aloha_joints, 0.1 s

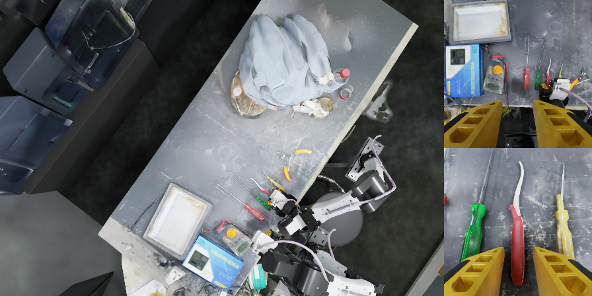R joints 66 122 78 -32 38 65, 264 125 15, 64 -6 -77, -7 -100 2, 32. L joints 12 77 98 -84 7 11, 273 267 309, 47 -2 -88, -1 -100 2, 35. Camera 528 134 1356, 3 -5 -100, -85 -53 0
[0.211, 1.339, 1.719, -1.473, 0.122, 0.185, 0.37, 1.161, 2.123, 1.363, -0.554, 0.666, 1.140, 0.34]

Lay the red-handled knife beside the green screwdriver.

[0.211, 1.339, 1.719, -1.473, 0.122, 0.185, 0.37, 1.156, 1.967, 1.348, -0.557, 0.657, 1.138, 0.34]
